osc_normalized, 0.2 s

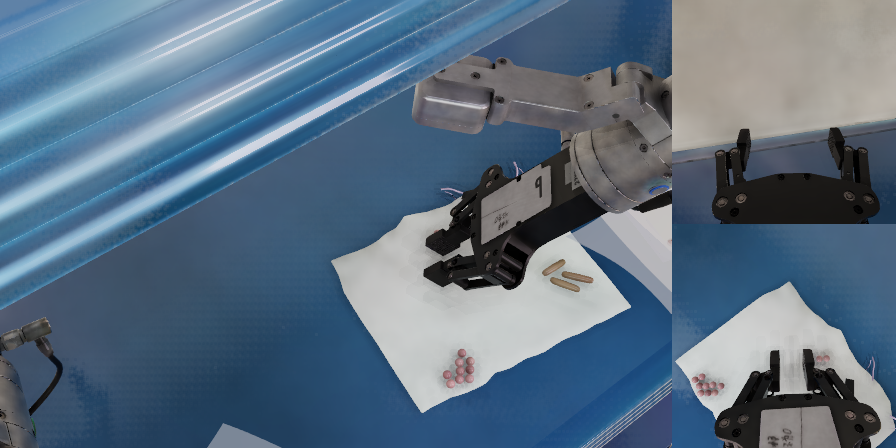R 424 -64 27, 41 46 -79, 74 -67 0, 20. L 569 235 119, 96 -13 -26, -13 -99 0, 70. Camera 172 210 563, 48 -34 -81, -57 -82 0

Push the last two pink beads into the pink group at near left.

[0.086, -0.040, 0.000, -0.001, 0.000, 0.032, 0.40, 0.000, 0.000, 0.000, 0.000, 0.000, 0.000, -1.00]
